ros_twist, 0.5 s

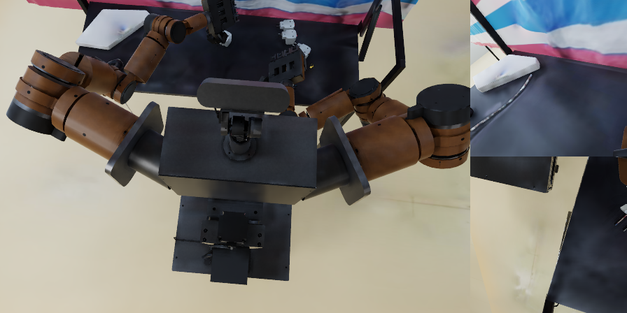R 373 -167 51, -8 -37 -93, -87 47 -11, 69, tips -94 -70 152, -116 -141 156, -93 -160 152, -37 -90 43, -19 -109 36. L 611 160 66, 25 61 -76, 95 -28 8, 33, tips -96 76 147, -102 122 148, -66 124 145, -36 90 44, -19 109 34. Camera -296 -2 1281, 27 1 -96, 8 -100 1

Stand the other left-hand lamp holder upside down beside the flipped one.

right_twist: {linear: {x: -0.003, y: 0.004, z: 0.055}, angular: {x: 0.04, y: 0.02, z: -0.02}}
right_gripper: {position: 0.068}
right_thumb: {thumb_x: 0.000, thumb_y: 0.000, thumb_z: 0.000}
right_index: {index_x: 0.000, index_y: 0.000, index_z: 0.000}
right_middle: {middle_x: 0.000, middle_y: 0.000, middle_z: 0.000}
right_ring: {ring_x: 0.000, ring_y: 0.000, ring_z: 0.000}
right_little: {little_x: 0.000, little_y: 0.000, little_z: 0.000}
left_twist: {linear: {x: -0.034, y: -0.024, z: 0.061}, angular: {x: 0.51, y: -0.23, z: -0.17}}
left_gripper: {position: 0.031}
left_thumb: {thumb_x: 0.000, thumb_y: 0.000, thumb_z: 0.000}
left_index: {index_x: 0.000, index_y: 0.000, index_z: 0.000}
left_middle: {middle_x: 0.000, middle_y: 0.000, middle_z: 0.000}
left_ring: {ring_x: 0.000, ring_y: 0.000, ring_z: 0.000}
left_little: {little_x: 0.000, little_y: 0.000, little_z: 0.000}
